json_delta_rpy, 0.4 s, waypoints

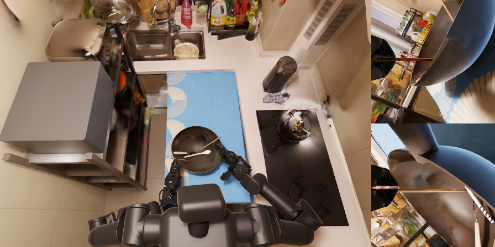R 444 -136 157, 79 46 -41, -13 78 61, 5. L 326 96 174, 96 -13 -25, 1 90 -43, 5. Camera 49 36 1350, 40 1 -92, 0 -100 -1

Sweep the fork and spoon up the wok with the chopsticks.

{"right": {"position": {"x": -1.7, "y": 2.8, "z": -1.9}, "rotation": {"roll": 0.9, "pitch": 0.4, "yaw": -0.5}, "grip": 0.00}, "left": {"position": {"x": -0.3, "y": 2.4, "z": 9.4}, "rotation": {"roll": -6.5, "pitch": -2.7, "yaw": -2.3}, "grip": 0.00}}
